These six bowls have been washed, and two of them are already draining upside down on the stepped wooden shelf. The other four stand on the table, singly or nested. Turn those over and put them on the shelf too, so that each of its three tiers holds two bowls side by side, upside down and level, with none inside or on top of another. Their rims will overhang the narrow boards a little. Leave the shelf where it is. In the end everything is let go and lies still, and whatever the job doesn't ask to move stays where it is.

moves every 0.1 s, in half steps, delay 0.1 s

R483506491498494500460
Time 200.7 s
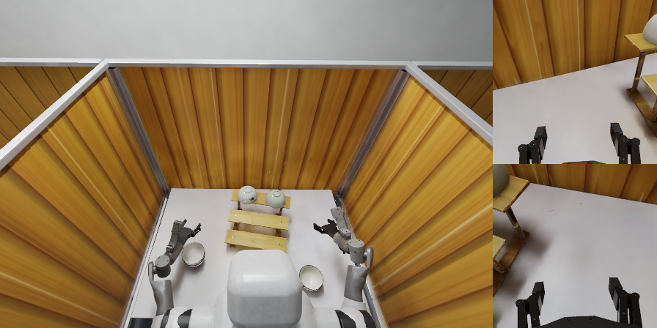C546 R600751390480556580597497525066e596744265 L438754395529526592595501470072e437745255

R467512482496488498460
R432526460490474497469
R407534445484462497488
R392540432482456497500
R388540428482454497500
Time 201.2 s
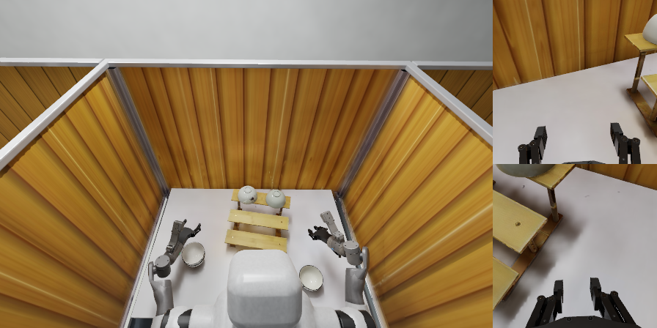C546 R579758378461565565586501551030e602741261 L438754395529526592595501470072e437745255

R386540422482456499500
R391538420482458499500
R393540414482460501500
R397542412482460501500
R405548417484464503500
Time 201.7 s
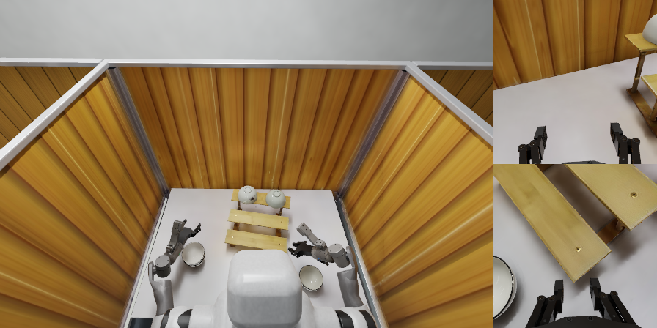C546 R552768358441572537562511577030e609737259 L438754395529526592595501470072e437745255

R416552425486470503500
R437552443488476503500e520488507
R454546463490482503500e523488515
R481532485494490498500
R490516493
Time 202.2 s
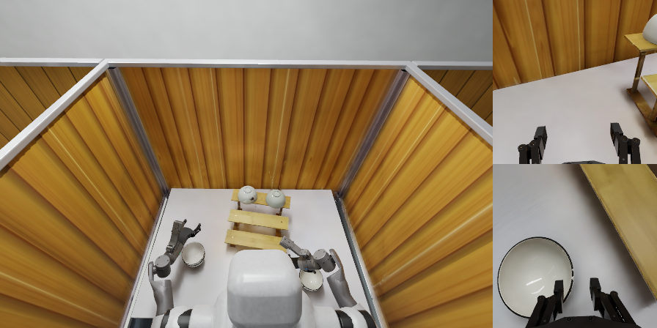C546 R540778348435573521549519585030e611736259 L438754395529526592595501470072e437745255

R498506500
hold
hold
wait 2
R494508502500500500495
R488516503500500500495
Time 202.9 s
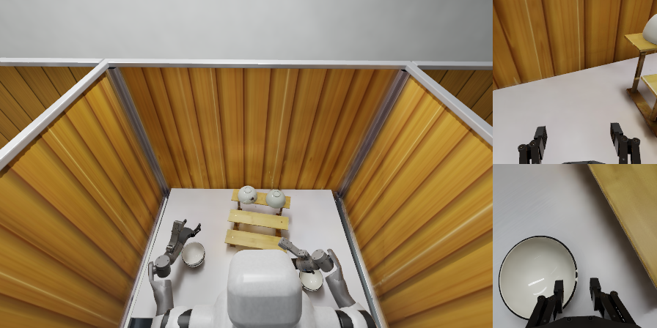C546 R539779348436574521549519585028e611736260 L438754395529526592595501470072e437745255

R478528503
R474538505
R476538503
R482534503
R490522503500500500474
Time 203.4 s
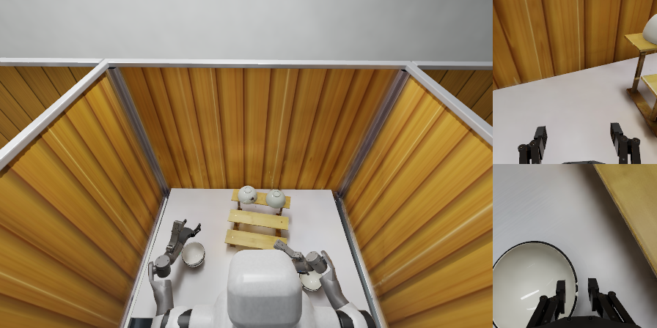C546 R535787349436574521549519585026e607738261 L438754395529526592595501470072e437745255

R494512500500500500474
R498504500500500502485
R498504500500500500495
R500502500500500500495
R500500500500500500495
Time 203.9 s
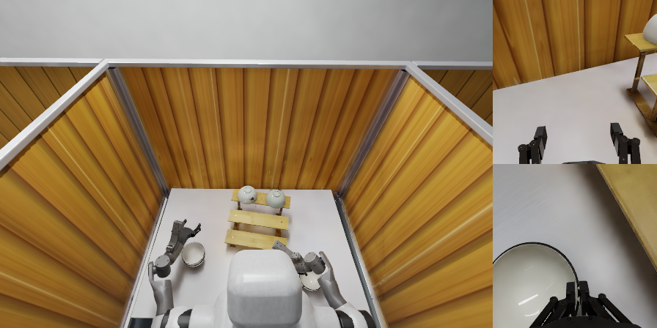C546 R534788349435573521549519585005e607739261 L438754395529526592595501470072e437745255

R502486500
R502474500
R500470500
R500476500
R500486500
R500492502
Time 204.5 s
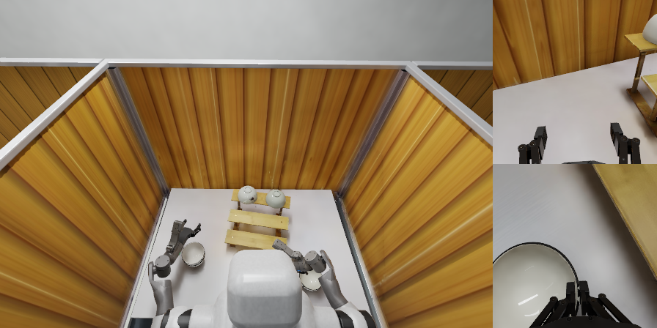C546 R534784349435573521549518585005e607738261 L438754395529526592595501470072e437744255

R500496500
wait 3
R500488500504500508495 L516496493508504500500
R498480500509498516495 L533492484516510501500
R496468498520500529495 L568492464530518498500
R492458498526502543495 L591488449542522496500
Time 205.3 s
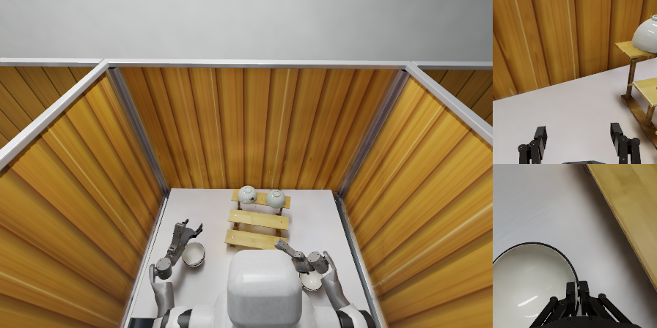C546 R533779350427563526545516588005e605738257 L445750392535513593593506464072e441744252

R494458498527508549495 L609494436541520484481
R494460504525514553495 L612494434539518476481
R493456510519520555495 L613490436528518464487
R493456516513522555495 L611484440518516457500e529492472
R494450528503524558495 L607476446505518448500e510488471
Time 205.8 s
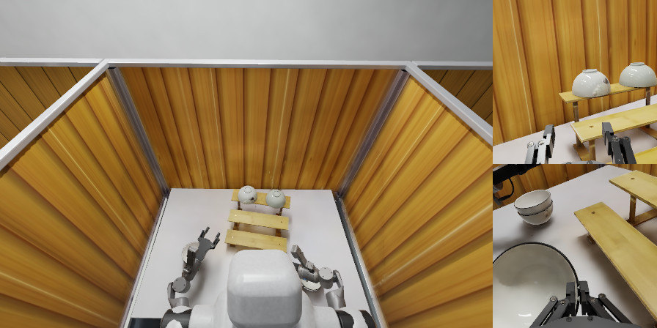C546 R530765352412516545547519586005e594739245 L472745376547473584587498451054e452743242

R496448536495524558495 L607476448493522442500
R496442544485520557495 L596470457483526441500
R497438550479516557495 L582464465477528441500e487488483
R497434554473510556495e475514525 L569462476475532447500e464492492
R497436556469504554495e486512529 L567468480471538452500
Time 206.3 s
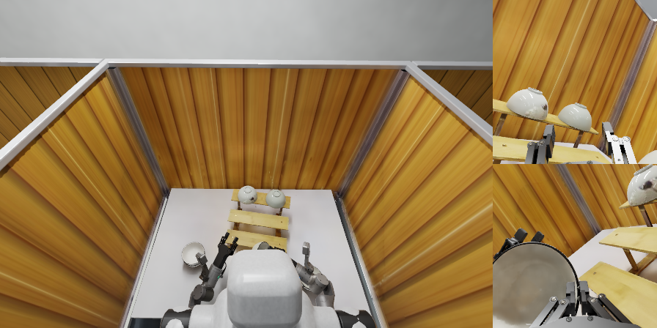C546 R530749364424479561539560570005e580744247 L495736367548461579556444438054e452741238

R495438554469494552495 L555466489469540452500
R495436556469490552495 L548464493471540454500
R499438552471488548495 L540466500474542457500e470510530
R499442546474486545495e496510542 L538468504472544458500e470514540
R500458530484490531495e516506531 L532474506476540465500
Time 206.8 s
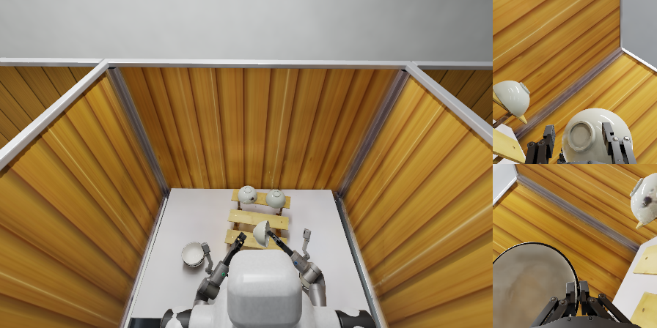C546 R530735377431464562501586552005e576746255 L506728366560459569503415447054e447742243

R493478516491492515495 L527478509480536469500
R496492506496496506495 L515488509489522483500
R498494502 L508494508496512492500
Re520498501 L504500502498504496500
R498496500e520498501
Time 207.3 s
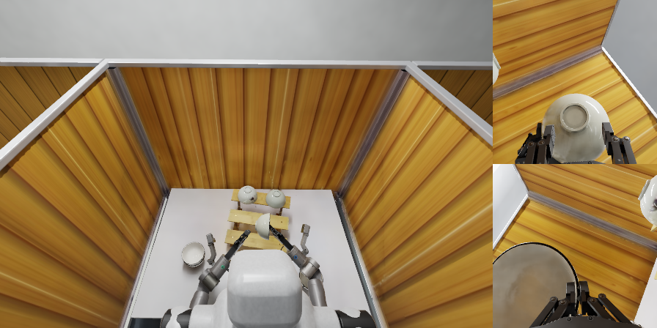C546 R530733378431462562496587549005e578747258 L509726367564456563485412454054e445745248

hold
hold
hold
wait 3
L504496506
L511492511
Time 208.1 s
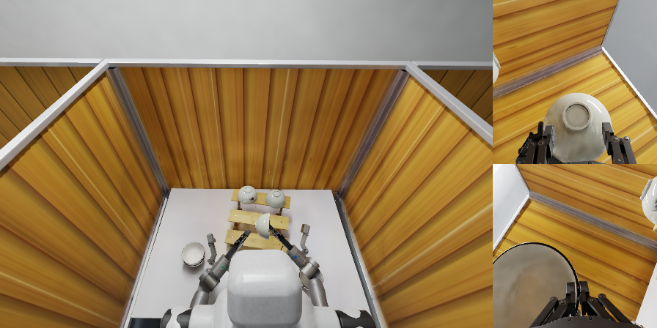C546 R529733378431462561496587549005e580747258 L510726368564457564485412455054e446745250

L523484523
L532478528
L529478524
L525484519
L515492511500500500460e493504518
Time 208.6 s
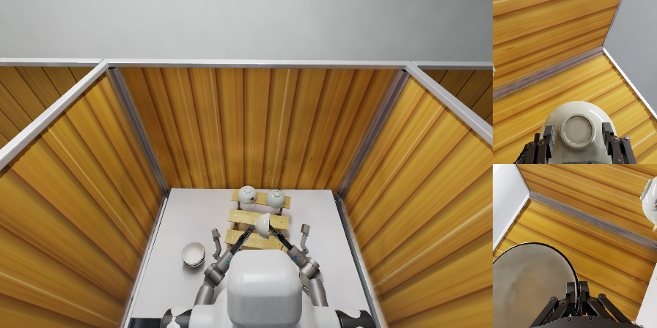C546 R529733378431462561496587549005e580747258 L516723373564457563485412455054e448747254

L508494506500500500460e485500513
L504498500500502502460
L506498500500502502460
L504498500500502500460
L504498500500502500460
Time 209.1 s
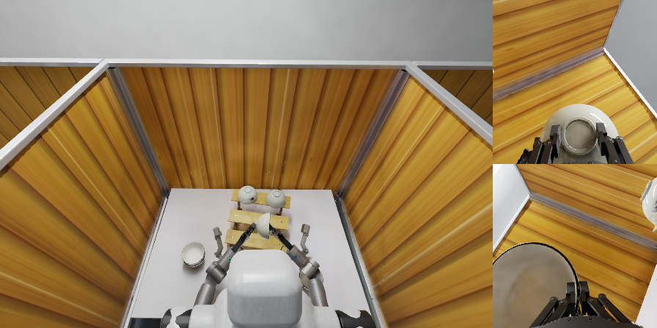C546 R530732378431462561496587549005e580747258 L516722373564457564485412455041e447747255

L504498498
L504498498
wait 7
R498502498500500500525
R500502498500500500525
R506502496500500500520 L498498500
R512504495e526496495 L490498505
R527514484498502498500e537492484 L482498505502498502490
R537524474498502494500 L476500507
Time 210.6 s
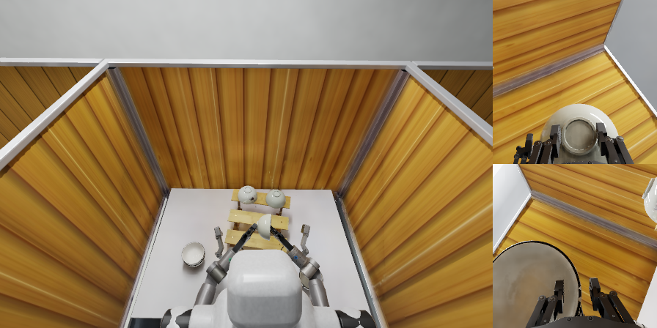C546 R531733376430462560496587549029e585745256 L517723373565458563486412455041e446747256

R560540461495502478500 L480506509501502520490
R578550454494502462500 L489512511498506536490
R597564447491502446500 L505518512501508554490
R605572444490502436500 L521524513502510566490
R613572442492502432500 L535532512504508572490
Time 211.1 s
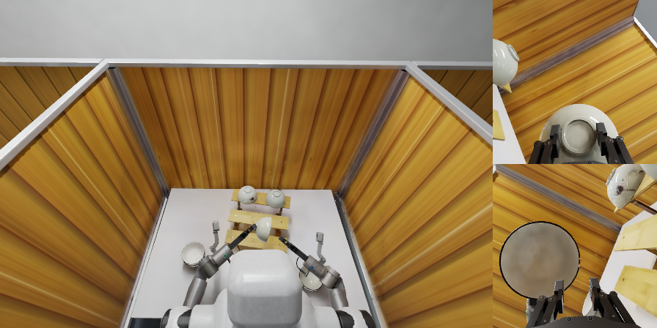C546 R552749363421498562532584544029e602734244 L519731375581493558522412458041e437746264

R615568442492500434500 L543532510508506570490
R619564441494498436500 L548536503512504569490
R619560441496498436500e549428453 L548538503516504569490
R619558441496496436500e538430458 L550540499518504567490
R619554443497494438500 L552544497520504567490
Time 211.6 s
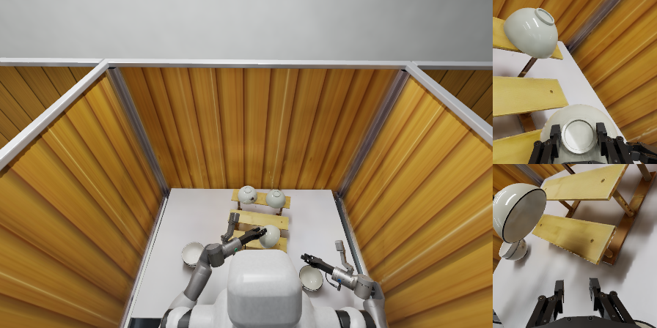C546 R580765348432544559572554543029e617718233 L529745376572539558569449449041e436746280

R607554450497492438500 L550546493524508563490
R594556455497492440500 L548548493526510563490
R563548472497492452500 L534550498521510555490
R539540486498494464500 L530542498518512543490
R516522497501496480500 L512528505514506527490
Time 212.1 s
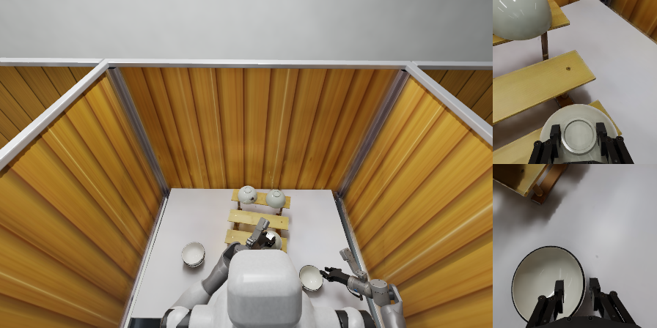C546 R598778340453571553586521547029e622707229 L538757375553558562578496438041e440745292

R504508500502498492500 L508516504507504514490
L502504506e491490521
L498500506e491492517
L496498506
L498498504
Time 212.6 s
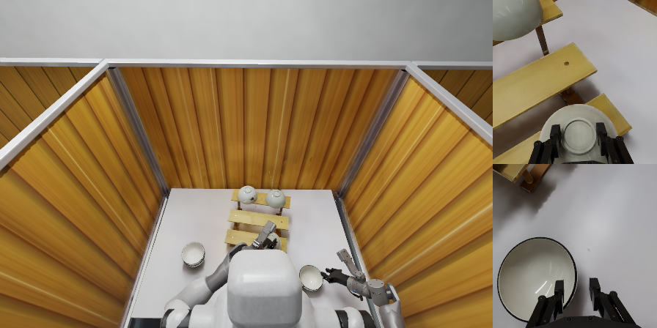C546 R598779340454571553586519548029e623706229 L538759375551559562577500436041e440744297

L498498504
L498498506
L498498506
L498498504
L498496504
L498496504
L498496504
L498496504
L498498504
L500498502
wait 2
R494508502500500500495 L502504504
R490516507500500500495 L504512508
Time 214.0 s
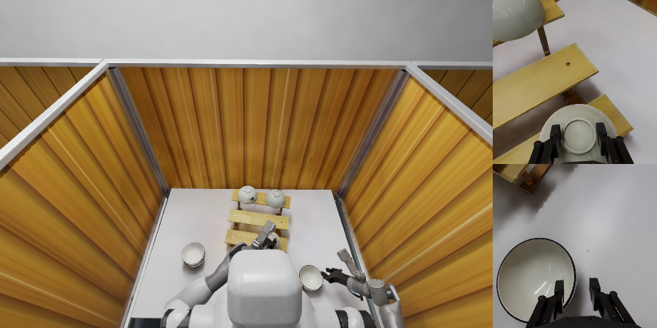C546 R597779340455571554586519548027e623707230 L538759376551559563578500437041e440744297

R483530511 L507524514
R481540515 L507530518
R483540513 L505526514
R487534513 L503520510
R492522508500500500475 L502512504500500500514e493492514
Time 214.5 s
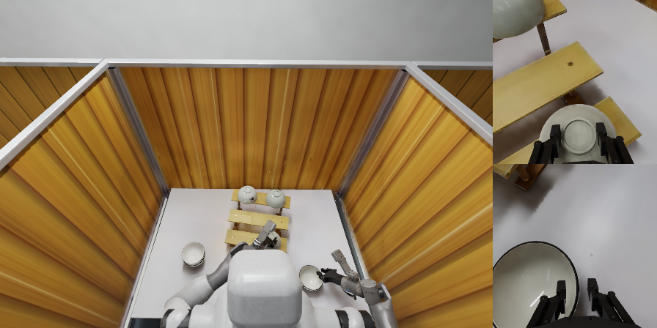C546 R594788343455571553586519548019e623710232 L540764379551559563578500437041e440743299

R496512504500500500475 L500506502500500500514e491492513
R498506502500500500486 L498498502500500502512
R500504500498500500495 L498496498
R500502500498500500495 L500486498
R502500498498500500495 L502478500
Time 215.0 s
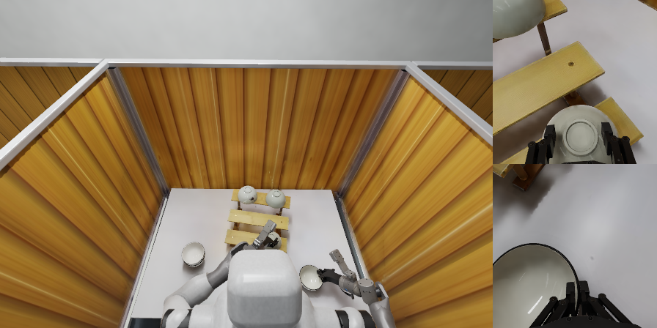C546 R594788344455571553586519548006e623711233 L540762379551559563578501437053e439742301

R500488498 L502480500
R500474498 L500488500e495492512
R498472500 Le489490513
R500480500
R498490500
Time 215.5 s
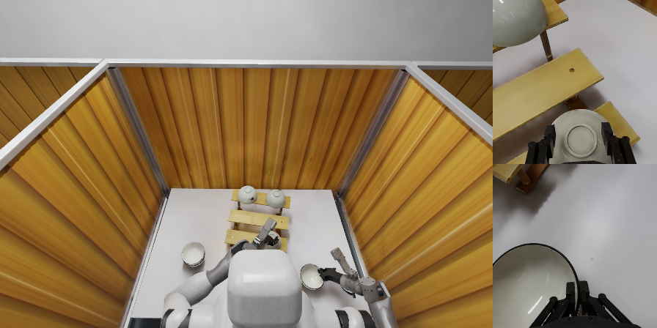C546 R594784344455572553586519548006e623710233 L540760380551559563578501437053e439741302

R498496500 L500504498
hold
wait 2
R490484503501502510495 L498492498495498490500
R482470507503504522495 L496482498491496482500
R459450524504508542495 L484462499484492467500
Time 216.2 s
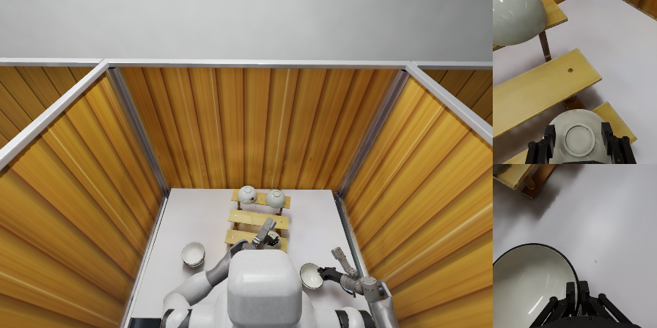C546 R590779345447565554584529546006e621713233 L539757379555557561578490439053e437742299

R440434539505512558495 L476448499477490453500
R419428553506514566495 L460440500475490443500
R407430559504516570495 L454440497475490441500
R397432564502516572495 L444444493477490441500
R395432566500516572495e408588531 L443444491477490439500
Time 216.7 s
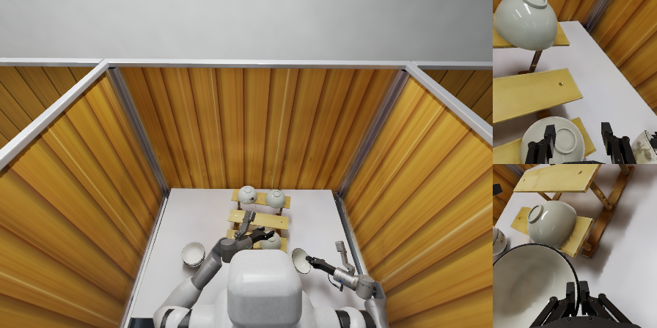C546 R572763356429530563563568538006e611725237 L532743377574538555566444450053e431743287

R395432566498516572495e394586534 L439450489479490439500
R398428568498516574495 L439450487481490439500
R400428568494512572495 L441456487483490439500
R400428568494510572495 L445456489482490437500
R405426563496508568495 L458468494485488441500
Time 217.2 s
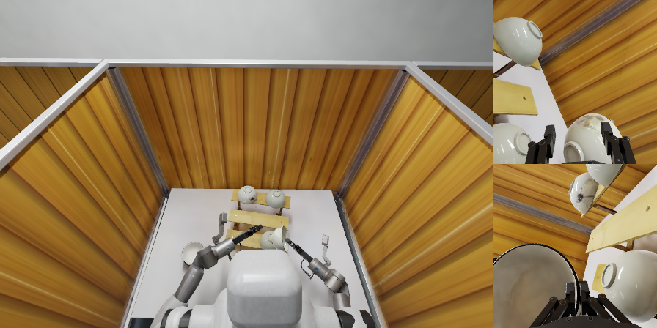C546 R547747372432488572513595529006e587741245 L519728374582501557525410466053e427743269

R409428557494506564495 L470474500487488447500e547514441
R434446542496502544495 L488486501490492463500
R457464526499500526495e495506522 L496494504493494476500
R483484513499500510495e523502509 L498498504497496490500
R486498501
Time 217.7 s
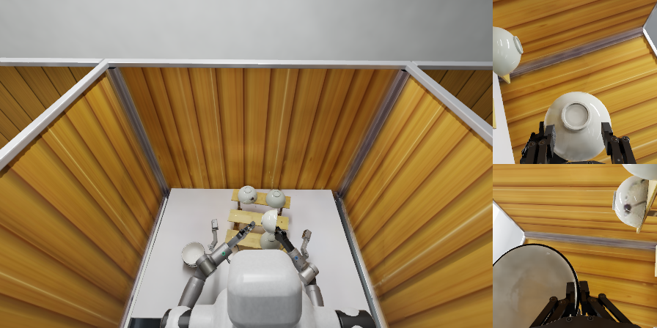C546 R534736382442469575482595525006e572746252 L515724374576482563500404473053e434744260

R494496498
R498496500
R498496500
R498498500
R498498500
R498498500
R498496500
R496496500
R498496500
R498496500
R498496500
L506498506
L513498511
L527494523
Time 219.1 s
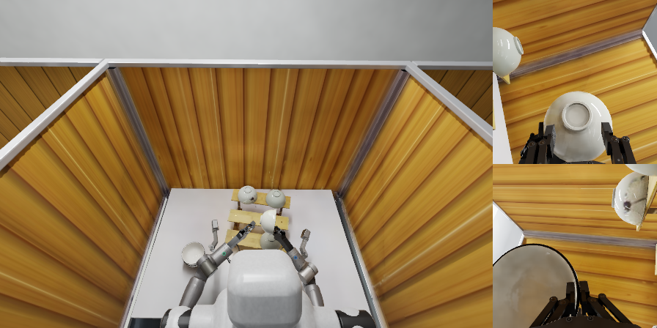C546 R533736382442469575482595525006e573746252 L517724376575482563500404473053e436745261

L536492530
L533490524
L527494519
L517496509500502500460
L508496504500502500460
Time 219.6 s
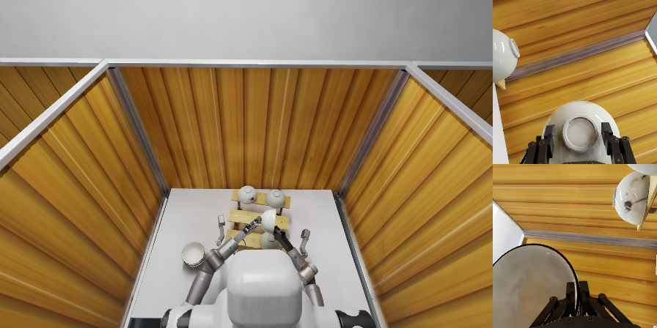C546 R533736382442469575482595525006e573746252 L523723381575482563499404473043e440747266

L506500500500500500460
R496500498 L506502498500502500460
R496500498 L506502498500502500460
R496500498 L506502498498502500460
R496500498 L506502498
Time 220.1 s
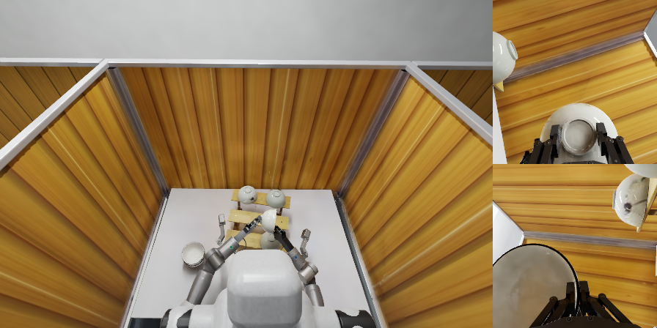C546 R534736382442469575482595525006e573746252 L523723381575481563499404473041e440748267

R496500498 L506502498
R496500498 L506502498
R496500498 L506502498
R496500498 L506502498
R496500498 L506502498
R496500498 L506502498
R496500498 L506502498
R496500498 L506502498
R496500498 L506502498
R496500498 L506502498
R496500498502498500525 L506502498
R496500496502498500525 L506502498
R502504494500500500519 L502500498
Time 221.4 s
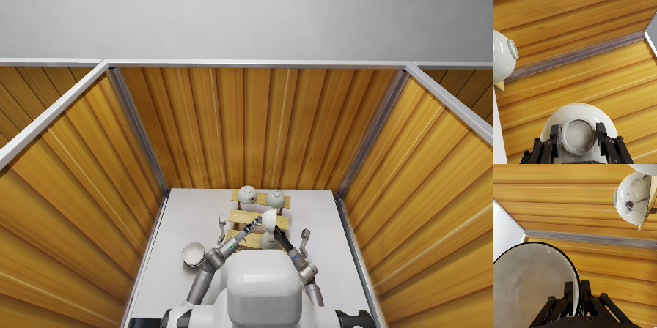C546 R533735381441467574481595526027e576745252 L524724381576483563500403474041e440748267

R512510493e548494491 L498492500
R523518481e563490480 L488494501502500502490
R528526466 L480494503504500504490
R544522465498502498525 L470506504509502520490
R559514473498502498525 L468514504516504533490
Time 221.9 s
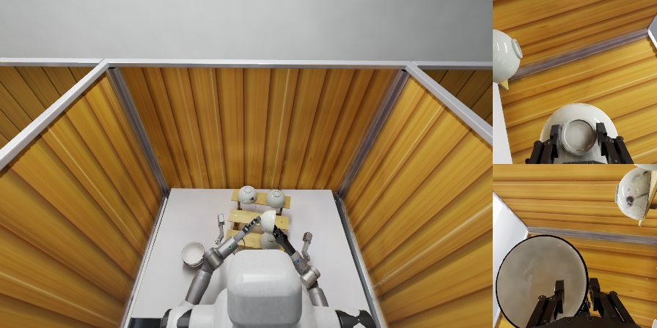C546 R537737376441467574480594526037e583744249 L521725381577486562505404472041e436746268

R571502486498502498516 L462530506523504551490
R576494496 L464542502526506563490
R580490502 L462550500526508567490
R580490504 L464550500526510567490
R568492504 L464552500524512569490
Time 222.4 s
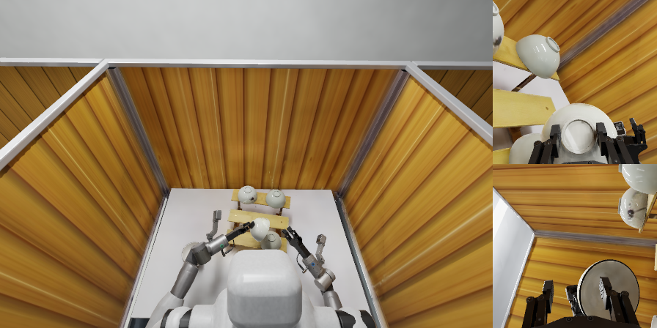C546 R554734374441467574480594526052e590741246 L511738381580517557550427452041e421739274

R556496503 L464552498522512569490
R536502502 L464550500522510569490e462468532
R522506503 L466550500520510569490e474472534
R512506501 L472546504518508565490
R510506501 L476542507517506561490
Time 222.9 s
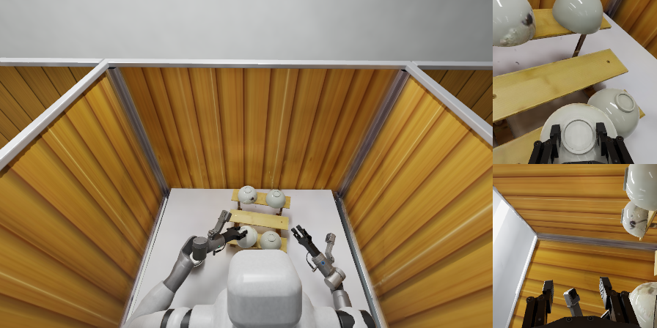C546 R561732374441467574480594526052e594740246 L501754382562554557576478439041e412732283

R508506502 L488530505512506543490
R506506502 L498520504508504528490
R506506502 L500508504505502514490
R506506502 Le494494508
R506506502 L500496502
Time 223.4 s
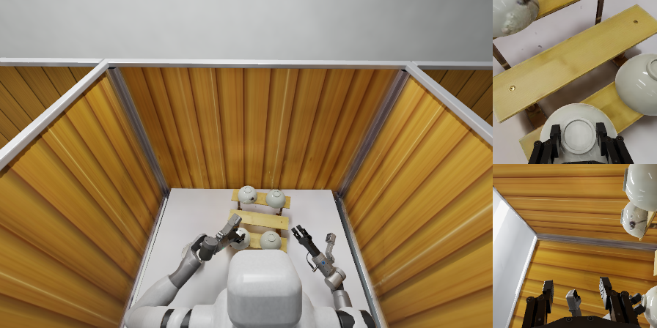C546 R561732374441467574480595526052e594740246 L500759382550564559577499436041e412730289

R506506502 L498496504
R504504502 L498496504
L498496504
L498496502
L498496502
L500496502
L500496502
L500496502
hold
L500496502
L500502506
L503508510
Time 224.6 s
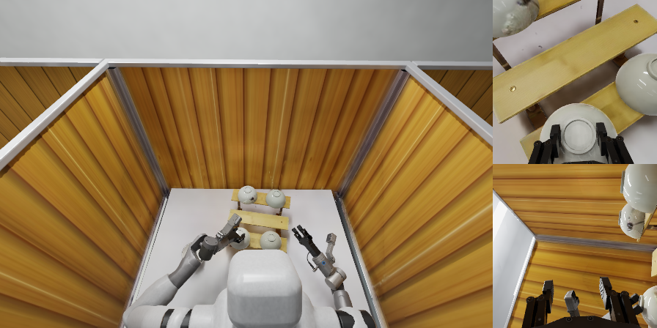C546 R562733374442468575481595526052e594740246 L500759383550564559577500436041e411729290

L503522516
L505528520
L503526516
L503518510
L502508504
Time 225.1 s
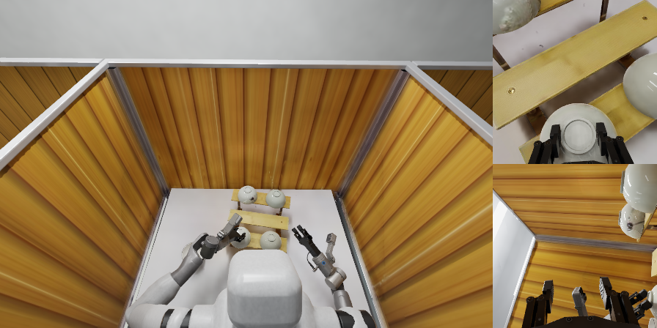C546 R562733374442468575481595526052e594740246 L501764386550563559577500436041e412730291

L500506500e492492506
L500506498e492492504
L498504500
L496504500
L496504500
